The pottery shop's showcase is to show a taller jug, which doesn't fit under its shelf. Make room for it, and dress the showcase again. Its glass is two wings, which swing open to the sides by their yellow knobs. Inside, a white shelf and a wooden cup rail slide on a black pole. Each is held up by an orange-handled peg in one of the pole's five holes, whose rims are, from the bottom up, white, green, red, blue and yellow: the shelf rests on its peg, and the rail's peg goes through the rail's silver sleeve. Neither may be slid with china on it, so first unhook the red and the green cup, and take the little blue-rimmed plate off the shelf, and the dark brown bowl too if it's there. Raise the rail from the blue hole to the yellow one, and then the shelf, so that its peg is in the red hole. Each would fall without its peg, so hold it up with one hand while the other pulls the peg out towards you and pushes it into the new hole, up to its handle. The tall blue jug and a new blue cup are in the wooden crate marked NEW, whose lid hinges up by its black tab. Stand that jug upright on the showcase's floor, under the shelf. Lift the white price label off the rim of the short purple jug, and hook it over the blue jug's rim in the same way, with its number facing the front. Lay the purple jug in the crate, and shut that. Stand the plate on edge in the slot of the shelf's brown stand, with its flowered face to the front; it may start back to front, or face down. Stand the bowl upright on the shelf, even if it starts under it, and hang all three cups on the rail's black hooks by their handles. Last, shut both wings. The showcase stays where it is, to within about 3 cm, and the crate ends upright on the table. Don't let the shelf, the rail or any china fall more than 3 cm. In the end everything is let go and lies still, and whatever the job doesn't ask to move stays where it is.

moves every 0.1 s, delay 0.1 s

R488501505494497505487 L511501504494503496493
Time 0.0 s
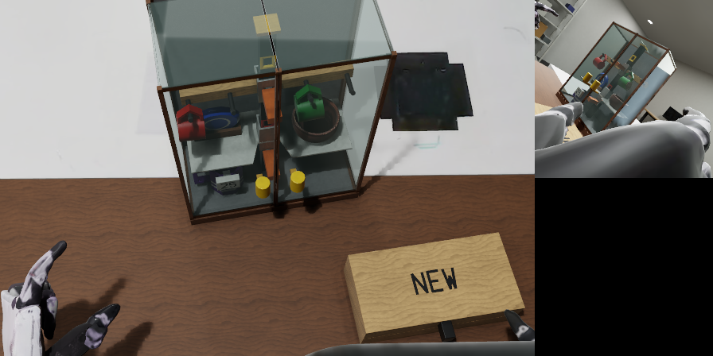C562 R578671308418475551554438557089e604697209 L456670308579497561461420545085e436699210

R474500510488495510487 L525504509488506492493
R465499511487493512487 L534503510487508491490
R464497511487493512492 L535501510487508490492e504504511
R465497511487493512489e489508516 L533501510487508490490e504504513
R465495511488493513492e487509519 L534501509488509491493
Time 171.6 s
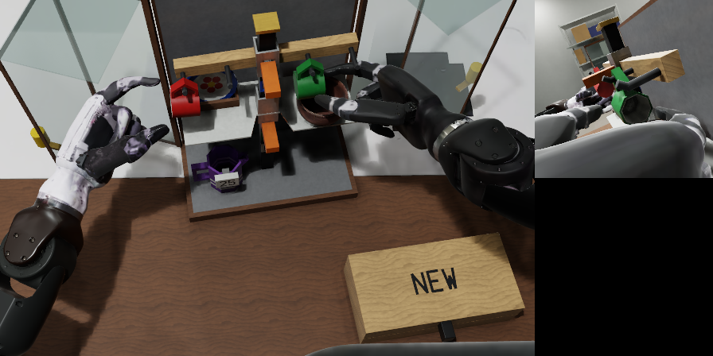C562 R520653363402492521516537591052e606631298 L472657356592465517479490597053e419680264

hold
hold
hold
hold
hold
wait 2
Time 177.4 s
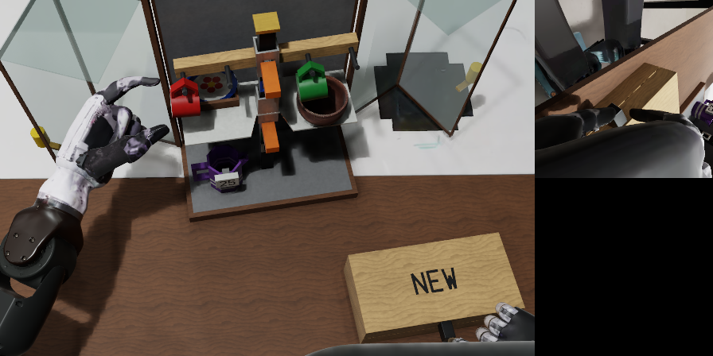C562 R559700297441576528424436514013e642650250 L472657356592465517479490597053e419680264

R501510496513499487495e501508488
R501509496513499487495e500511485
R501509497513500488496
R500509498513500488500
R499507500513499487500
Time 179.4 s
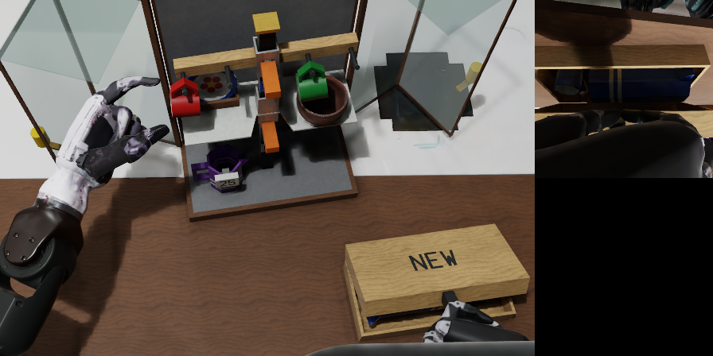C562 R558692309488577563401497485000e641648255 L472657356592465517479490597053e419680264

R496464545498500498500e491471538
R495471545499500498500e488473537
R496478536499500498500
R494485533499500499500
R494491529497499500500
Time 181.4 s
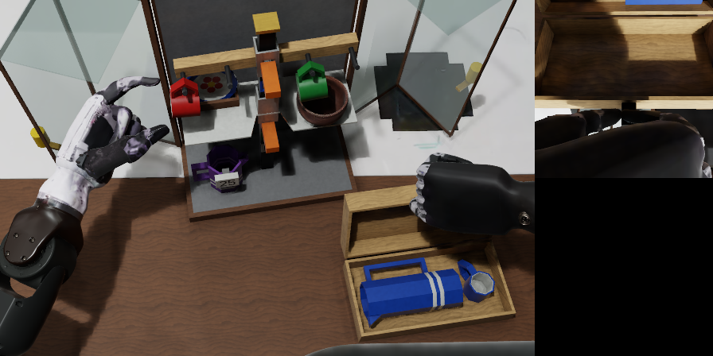C562 R555682341494586551401500487000e628626281 L472657356592465517479490597053e419680264

R498498500
R498499500
hold
R501493486499501501500
R503487473
R503489477
R509498490496508502500e505487492
R508504495492515506500e502491496
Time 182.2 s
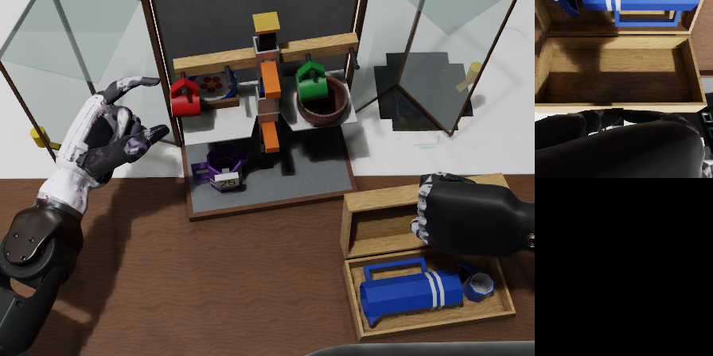C562 R554678333490587547401495490000e631625278 L472657356592465517479490597053e419680264

R509508495491516505514
R510509496490515505508
R510510497490516505507
R511511498490517505507
R511510497490516505510
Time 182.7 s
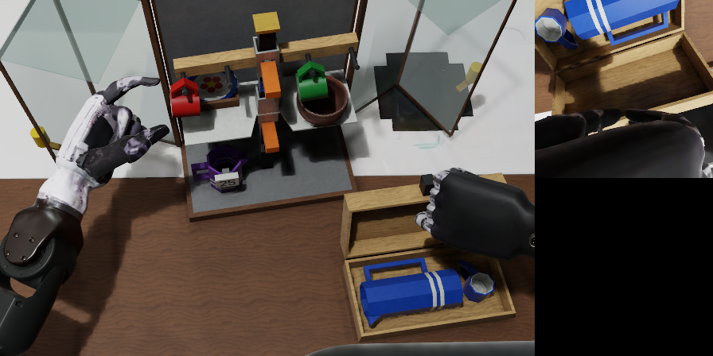C562 R556681331491594534403484519006e632625277 L472657356592465517479490597053e419680264

R511510497490516504509
R511510497490517504510
R510510496490517504508
R510510495490517504510
R509510495490516505508
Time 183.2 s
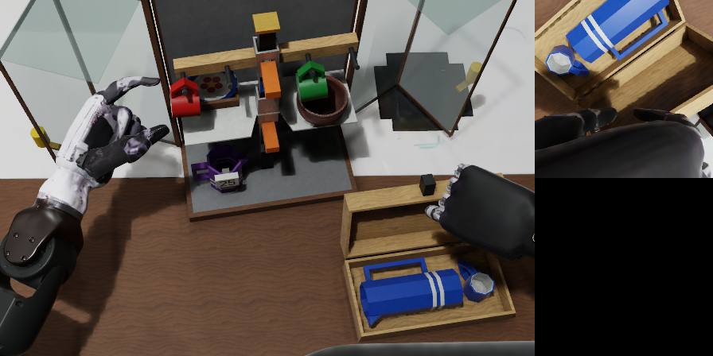C562 R560684330491598520415482550019e633628276 L472657356592465517479490597053e419680264

R509510494489516505510
R510510494489516504508
R510509494490516505509e503517494
R510510494489516505508e504521492
R510513492488516506509
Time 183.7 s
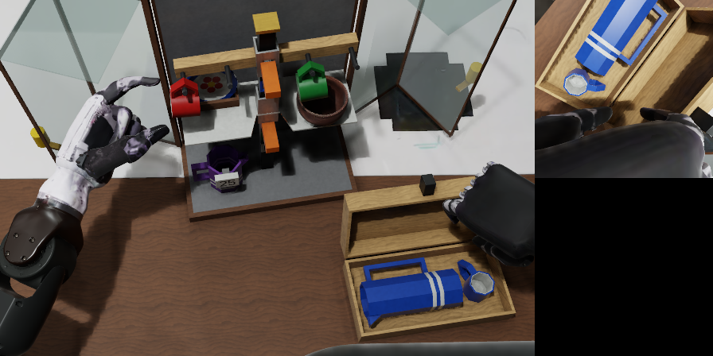C562 R565687329484599506435485575029e634633273 L472657356592465517479490597053e419680264

R509513492489516507507
R510511492489515507509
R511512491489515507507
R512514491488515509507
R511517489487515511505
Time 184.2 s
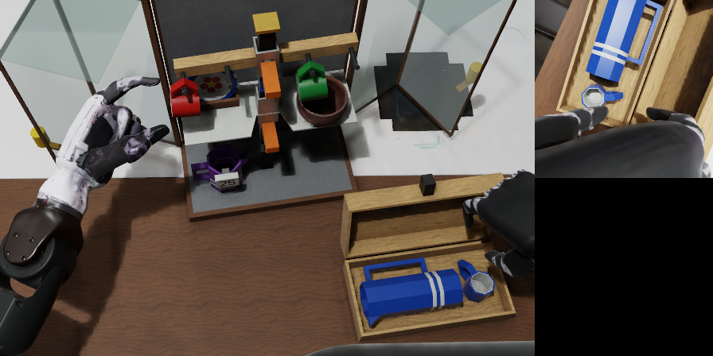C562 R568689327470595495458491590038e635645268 L472657356592465517479490597053e419680264

R513518489487515510500e495546477
R512516491489514512500e494543477
R512518490489512512500
R512517490489510510500
R511513493492508508500
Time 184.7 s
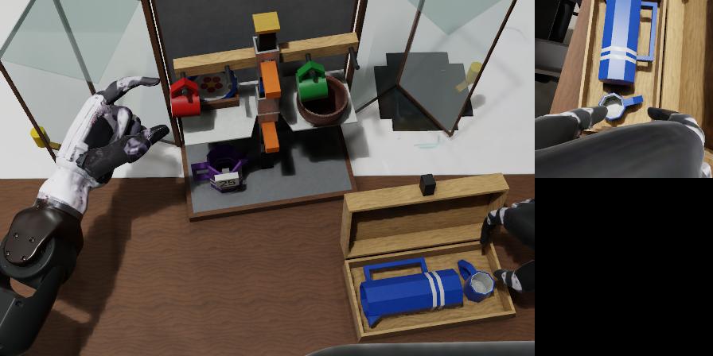C562 R574695323451586486478504598039e634662259 L472657356592465517479490597053e419680264

R509509495495506506500e495519486
R508508496495505505500e494520487
R505509494495504506500
R506509495495504505500
R507508495495504505500
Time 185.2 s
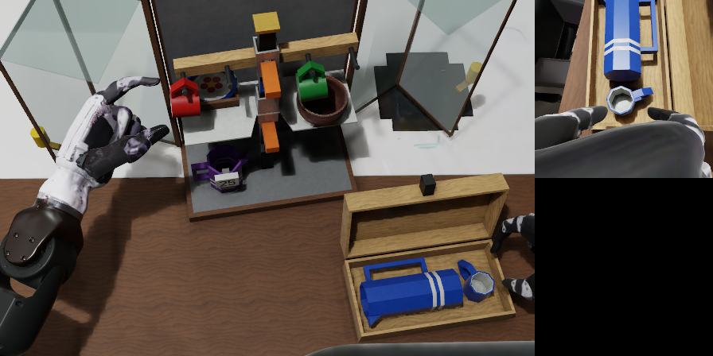C562 R577698322441580485487509599039e633667254 L472657356592465517479490597053e419680264

R505506496496503504500e494513492
R503505498e494512495
R500504497
R500503497
R501502498
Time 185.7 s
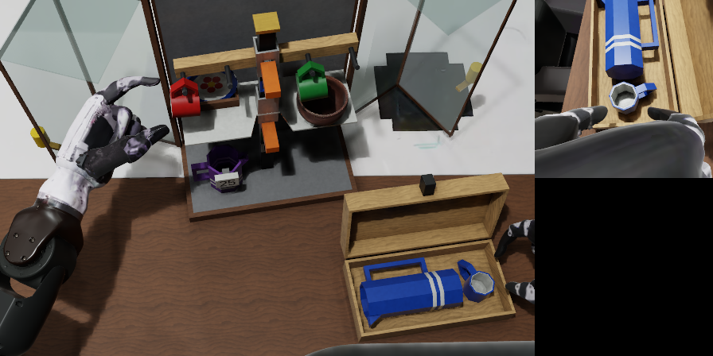C562 R578698322437577485489511599039e632670252 L472657356592465517479490597053e419680264

R501502498
R501502498
R501502498
hold
hold
